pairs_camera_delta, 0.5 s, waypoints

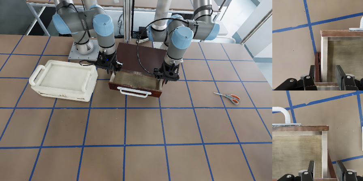R -146 -110 748, -6 50 87, -98 -17 3, 39. L 157 -56 740, -7 49 87, -98 -17 2, 38. Camera 809, 6 -50 -86

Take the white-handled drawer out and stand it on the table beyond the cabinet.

R: position x=-3 y=+19 z=+33 grip=-12 | L: position x=-4 y=+20 z=+33 grip=-11
